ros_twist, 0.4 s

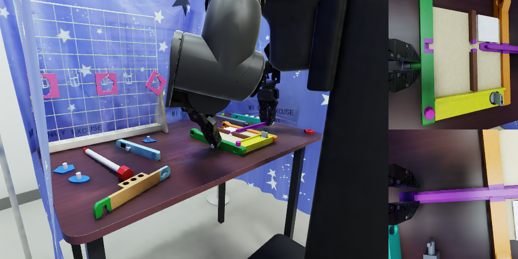R 245 -270 36, 2 -11 -99, 100 -7 2, 23. L 205 85 25, 0 -49 -87, -100 0 -1, 15. Camera -332 594 281, 76 -59 -27, -61 -79 -1

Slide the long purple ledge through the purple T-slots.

right_twist: {linear: {x: 0.002, y: 0.037, z: 0.000}, angular: {x: 0.00, y: 0.00, z: 0.00}}
right_gripper: {position: 0.000}
left_twist: {linear: {x: 0.002, y: 0.003, z: 0.000}, angular: {x: 0.00, y: 0.00, z: 0.00}}
left_gripper: {position: 0.000}
